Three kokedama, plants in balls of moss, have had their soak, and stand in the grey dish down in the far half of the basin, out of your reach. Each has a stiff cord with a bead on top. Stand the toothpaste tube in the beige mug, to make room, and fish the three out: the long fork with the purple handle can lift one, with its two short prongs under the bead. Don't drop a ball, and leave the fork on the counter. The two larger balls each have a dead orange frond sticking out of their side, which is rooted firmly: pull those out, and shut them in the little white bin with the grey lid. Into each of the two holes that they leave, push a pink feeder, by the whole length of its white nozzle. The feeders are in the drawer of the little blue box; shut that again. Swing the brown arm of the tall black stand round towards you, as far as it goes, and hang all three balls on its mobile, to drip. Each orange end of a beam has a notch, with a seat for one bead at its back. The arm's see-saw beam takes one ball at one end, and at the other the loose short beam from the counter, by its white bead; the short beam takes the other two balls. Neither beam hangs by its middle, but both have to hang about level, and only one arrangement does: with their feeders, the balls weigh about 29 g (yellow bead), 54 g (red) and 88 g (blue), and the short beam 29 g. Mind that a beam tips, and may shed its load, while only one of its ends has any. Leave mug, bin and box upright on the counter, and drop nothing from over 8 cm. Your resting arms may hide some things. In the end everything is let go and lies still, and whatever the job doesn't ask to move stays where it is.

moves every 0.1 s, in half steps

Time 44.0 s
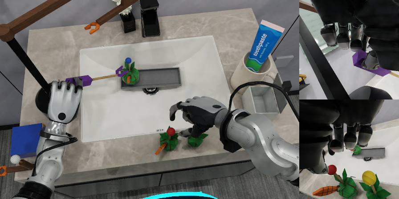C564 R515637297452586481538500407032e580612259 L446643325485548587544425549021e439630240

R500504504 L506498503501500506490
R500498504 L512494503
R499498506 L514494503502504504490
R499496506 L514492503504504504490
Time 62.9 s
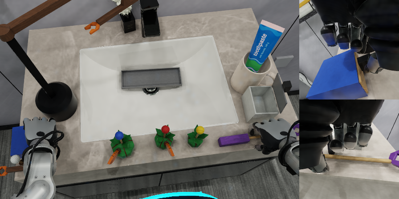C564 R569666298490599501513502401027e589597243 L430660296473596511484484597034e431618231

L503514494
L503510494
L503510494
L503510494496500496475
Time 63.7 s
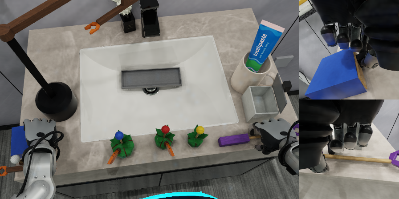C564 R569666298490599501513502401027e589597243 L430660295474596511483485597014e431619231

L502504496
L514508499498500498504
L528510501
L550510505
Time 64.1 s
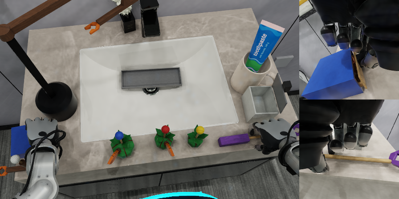C564 R569666298490599501513502401027e589597243 L432660296474596511482484597014e432620233

L566508505
L574510506
L574510504
L566510501
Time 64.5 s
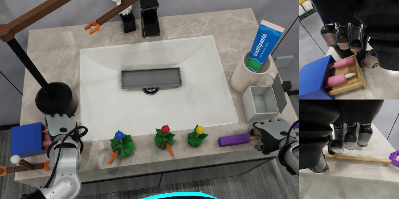C564 R569666298490599501513502401027e589597243 L444661299475596511483484597014e435625239

L561510498
L537510496
L517508494
L503508492496500500526
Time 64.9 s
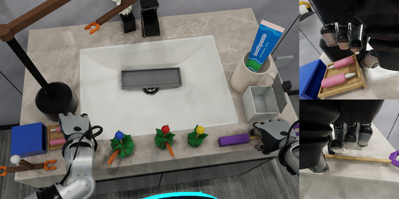C564 R569666298490599501513502401027e589597243 L450661299474596511484485597017e438628242

L501506494496498500526
L502502498500500500515
L502496502
L502492504
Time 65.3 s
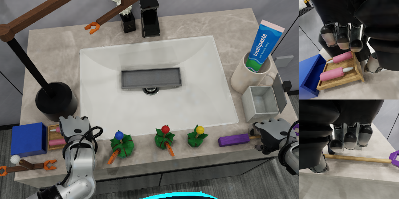C564 R569666298490599501513502401027e589597243 L450663298475597508483487598032e439628242

L502492504
L500496504
L500496502
hold
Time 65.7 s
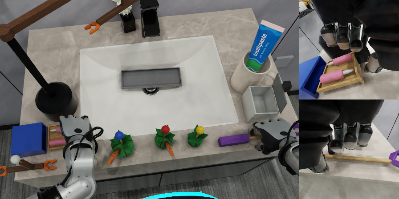C564 R569666298490599501513502401027e589597243 L450662298475596510483486598032e439628242

hold
hold
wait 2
L519490508
L541478514
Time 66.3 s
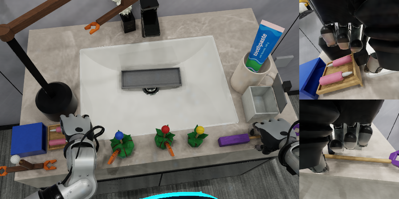C564 R569666298490599501513502401027e589597243 L452660299475596510483485598032e439628243

L546478523500506500500
L534486522498510500500
L529496535496524498509
L533500550493540493509
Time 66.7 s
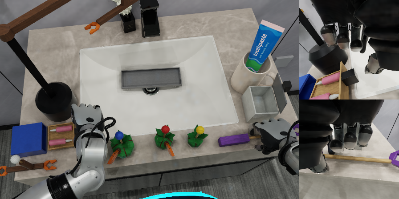C564 R569666298490599501513502401027e589597243 L458657305476596513493484599037e442627249

L556498558489556489512
L579492556484566484509
L607488539478574482512
L621488520472580479510
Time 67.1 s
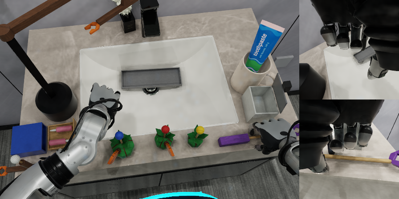C564 R569666298490599501513502401027e589597243 L471655316487598513531492595051e443622255

L625490495466580476513
L623490478462578476509
L611490461460576474511
L602490448461576472508
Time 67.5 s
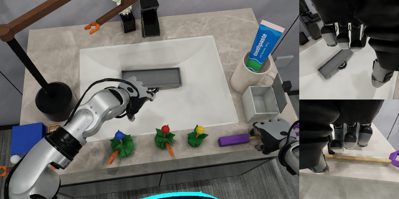C564 R569666298490599501513502401027e589597243 L490653315501600496570503572065e450617264

L583492434459574470505
L574488427459572468500
L549488435467556472500
L534488443472544475500
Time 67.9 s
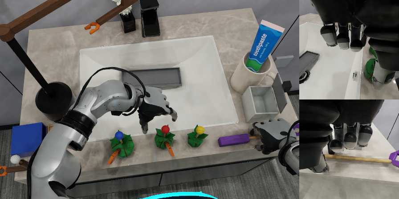C564 R569666298490599501513502401027e589597243 L501654306507596473592504539066e458615270

L517488468484524482500
L516486486491512487500
L508486497497502492500
L512486499499500492500
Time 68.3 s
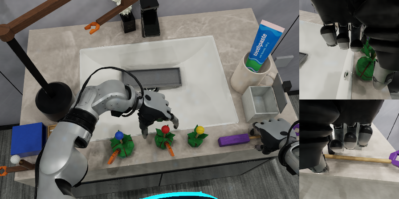C564 R569666298490599501513502401027e589597243 L502655303508594467595503532066e461615271

L512486499499500492500
L512486499499500492500
L508490501499500494500
L506492501
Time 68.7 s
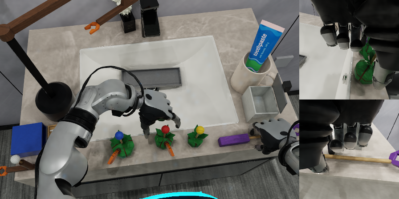C564 R569666298490599501513502401027e589597243 L503653303511594467595501532066e461614271

L504496500
hold
hold
hold
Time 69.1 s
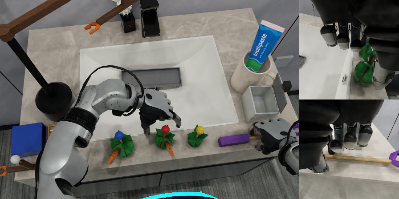C564 R569666298490599501513502401027e589596243 L504653303511594467595500532066e461615271

hold
R498474500 L503526492
R494446499 L506552483
R480430498500496500500 L504562480
R466434495498492500500 L502556484
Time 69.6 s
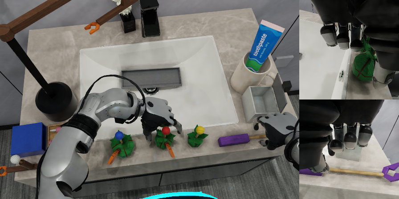C564 R568656299492600502514503401027e588590242 L505660301513593466595499533066e461618269

R444444496498478498500 L501536490
R427450503503464494500 L497526492
R400446498507444491500 L495518493
R386436492511430487500 L494514495
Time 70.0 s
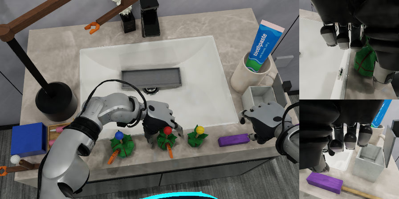C564 R555646299495600503536505407027e587586243 L506662301513594467595498533066e461619269

R379436480516420486500 L494514495
R382440474518418486500 L494514495
R391454465522418486500 L492514495500500504464
R397462461523418488500 L495512493500500504464
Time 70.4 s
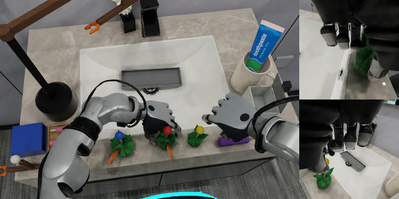C564 R534635295497599514576511436027e587589246 L506662301514594468594497533048e461619269

R414482457527418487496 L495512493500500504482
R422494456531418487500 L492512495497500506490
R434518455534420485500 L494512495498500504490
R440534456536420486500 L494512495498500504490
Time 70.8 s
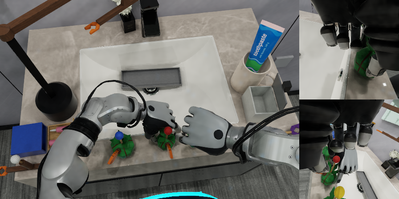C564 R520634288492595531597514482027e586597252 L506662301515594468594496533044e461619269

R452558463538422484500 L494510495
R461572468540426484500 L494512495
R476572479534442485500 L494512495
R487562487527456487500 L494512495
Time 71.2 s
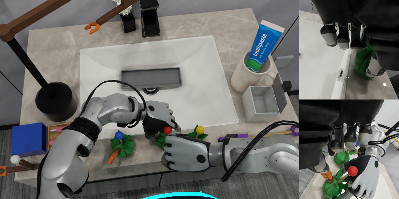C564 R513644284483587546597507524027e583606256 L506662301515594468594496533044e461619269

R495540491515476491500 L494512495
R497522494505488494500 L494510495
R497508494 L494510495
R497504492 L494512495
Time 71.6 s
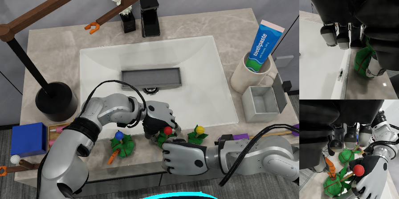C564 R513647284483585550595501531027e582608257 L506662301515594468594496533044e461619269

R497502494 L494512495
R495502493 L494512495
R497502494 L494512495
R498502496 L494512495
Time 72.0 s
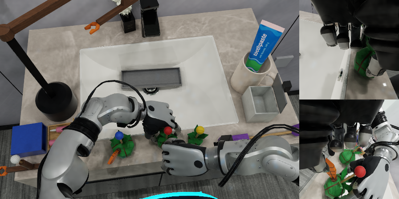C564 R513647283482585549595502531027e582609257 L506662301515594468594496533044e461619269

L494510495
L494510495
L494512495
L494512495
L494510495
R494516503502520500500 L494512495
R487532509502542500500 L494510495
R488532515502536500500 L494510495
R496522520504520500500 L494512495
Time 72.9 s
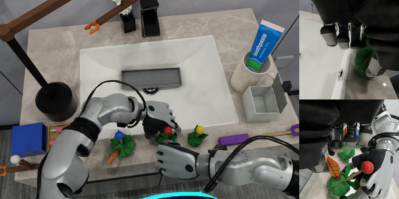C564 R511652283489586550599503516027e581615256 L506662301515594468594496533044e461619269

R504514519504506498500 L494512495
R503510512 L494512495
R501504506 L494510495
R500502504 L494510495
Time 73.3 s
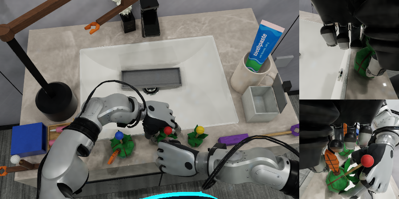C564 R511654285491585551599502515027e580615256 L506662301515594468594496533044e461619269

L494510495
L494510495
R500500502500502500474 L494510495
R500500502500502500474 L494510495
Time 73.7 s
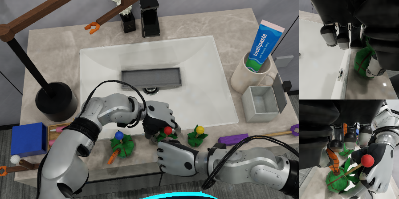C564 R511654285491585552599502514006e580616256 L506662301515594468594496533044e461619269

R500500502500502500495 L494512495
L494510495
L494510495
L494510495
R503492492 L494510495
R504484482 L494510495
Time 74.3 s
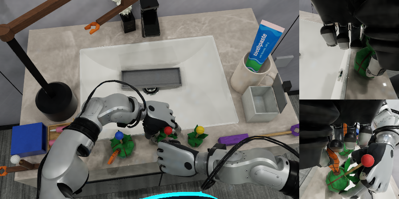C564 R511653285491585552599502514005e580615256 L506662301515594468594496533044e461619269

R506470464 L494510495
R507462454 L494510495
R504470464 L492510495
R498484480 L492510495
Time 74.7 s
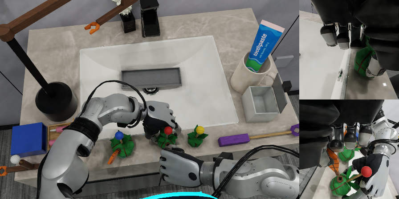C564 R512648279492585552599502513005e583612254 L506662301515594468594496533044e461619269

R499496492 L492510495
R502500496 L494510495
L492510495
L492510495
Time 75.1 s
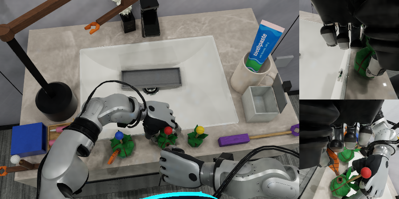C564 R512648279492585552599502513005e583612254 L506662301515594468594496533044e461619269

L494510495
L492510495
L492510495
L494510495
L494510495
L492510495
L492510495
R515478512498504502498 L494510495498500504535
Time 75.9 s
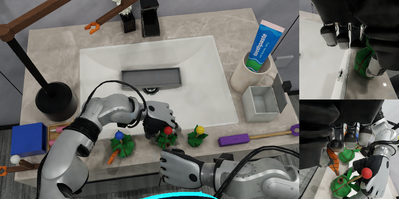C564 R513648279491585552599502513005e583610253 L506662301515594468594496533049e461619269

R528454523493508507498 L494510495498500504535
R555418548489518513498 L494510495498500504521
R567392567486526521498 L494510495
R586384587486536523498 L493488509
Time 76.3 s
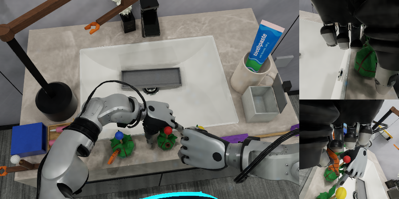C564 R524636287494588547600506501005e587595249 L506662301514594468594497533073e461619269

R587386595483540526498 L494466523
R598414603486546521498 L486454535497492508500
R606438605486550515498 L486442541500486504500
R621482599492556503498 L463436550505470515490
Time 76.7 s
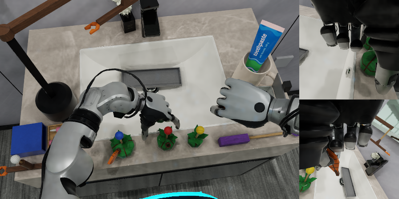C564 R540623304497591541596515475005e586588247 L501657305505594467593508536072e462614271

R629516594492560497498 L444430561507456525490
R637548580497562486498 L422424558515442534483
R636564570504562482498 L418422552522436536488
R615562550508554481498 L402430538531430533483
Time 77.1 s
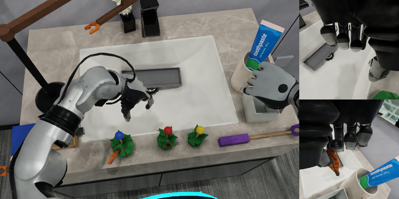C564 R561632315516592535583507444005e587593249 L485647312493596473571524566051e451610267

R592550540512542483498 L399442528539430532489
R553540528511524489498 L392462511548430525484
R530540519509514493498 L392476499552430521489
R517540512506508497498 L389496487557430512485
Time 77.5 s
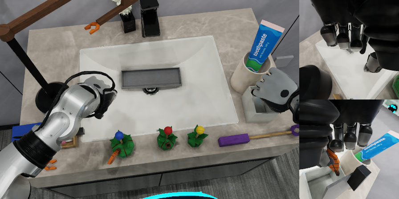C564 R569642318526590535575504434005e587597248 L464645309482598487533518593028e439610256

R511536509506504497498 L393506481562432504491
R507534509506502499498 L400520480562436498500
R507534509 L407522482561440494500
R507520509 L426514492551454495500
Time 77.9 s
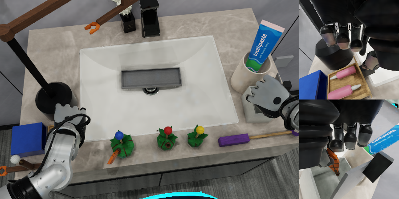C564 R569649318525590536575505434005e587601249 L448655300484599505496494600021e432616242

R511504509 L440504500541466496500
R511494507502504496516 L465488512530482501500
R509494507502502498516 L481484512518492502500
R509494507502502498510 L490478515514498503500
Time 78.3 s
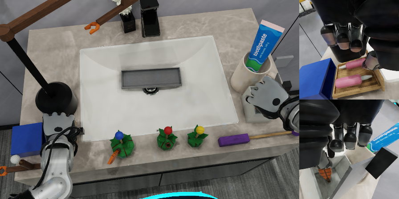C564 R570650318526590536574505433013e587601249 L444658298485598515484483597021e432619238

R507492509 L491480513510500503500
R503494506 L491480511510498503500
R502496504 L491484509508500503500
R502498502 L493488507506500503500
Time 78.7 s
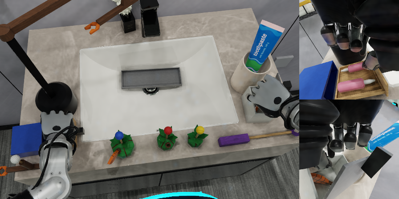C564 R570649319527589536574505433013e587601249 L443656299484597517484480597021e432618238

L497490506
L500496502
hold
hold
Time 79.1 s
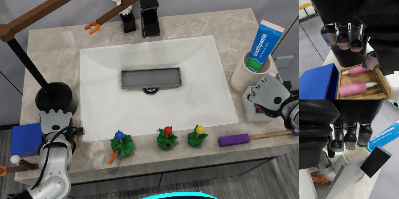C564 R570649319527589536574505433013e587601249 L443655300484597518484479597021e432619237

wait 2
R502472500 L496520504506502501500
R502446500 L493540505512504503500
R494432497 L491546507510504503500
R484436494498500504500 L493538507
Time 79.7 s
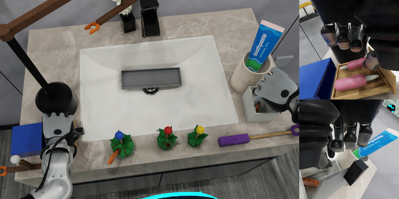C564 R571641320528589537574504433013e587597249 L442661301483596524486473595021e433622236

R465462488493498507506 L495524506
R449486483489496511506 L498520500
R413498469480494516509 L500514496
R381498460476492520507 L502512496
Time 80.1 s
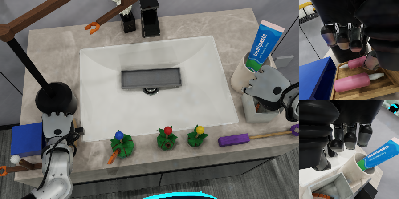C564 R560638316522593531575503434020e587596250 L441662302482595526487472595021e433623236

R356486451471488523509 L503512494
R351478445469488523507 L503512494
R350476438466488523509 L503510494496498498481
R352484433462490522507 L503510494494498497481
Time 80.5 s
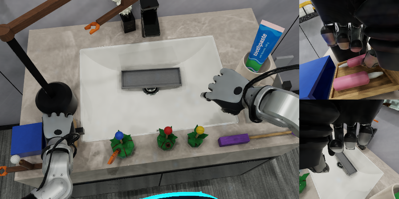C564 R534632308507598517580504440029e583601257 L441663302482595525487472595013e433622236

R364498434462490522506 L496480496496500498490
R374512435462490520500 L491454493496500498490
R409526448468492515500 L487422493501504492490
R432532461475492509500 L484404494507506487490
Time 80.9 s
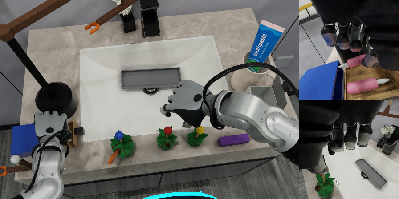C564 R513633299494600498583503445031e576607266 L438655300484596522486476596013e431615233

R470526479486496503500 L482392482513514469490
R485514488494498501500 L483384474521520454490
R498506496 L501366470531526435490
R498504496 L539332496551534419490
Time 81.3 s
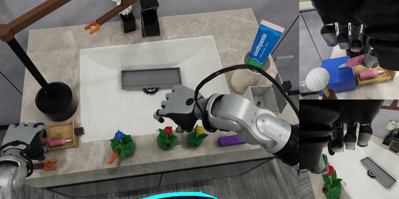C564 R510635297493600494584502445031e574609268 L435646289514596522487479597013e428599220

R498504496 L536318498566530422490
R498504498 L522358466554526445490
R500504498 L561416456544528448490
L577448452538524448490
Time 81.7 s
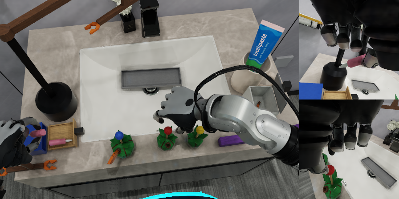C564 R510635297493600493584502445031e574609267 L441628285552573545487455588013e433614205

L609478455537524450490
L633498455539524450490
L651522463537524458490
L658536468534522465490e560566488
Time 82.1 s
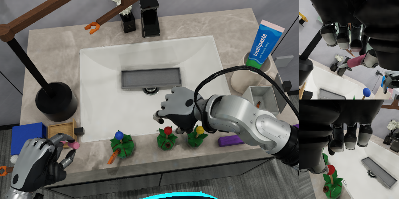C564 R510636297493600493584502445031e574609267 L462629280574543552480440578013e443627200

L663548477529522475490e564568503
L665556479526520479490
L665560483524520482490
L664568485520520484490
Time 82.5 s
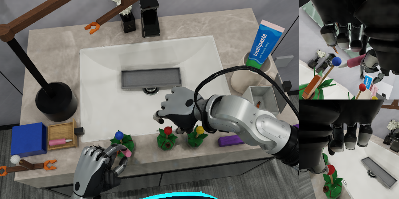C564 R510636297493600493584502445032e574609267 L488639280582523552477430568013e456639202

L662564486519520488490
L656562486517520490490
L628548485513518493490
L602538482509516493490
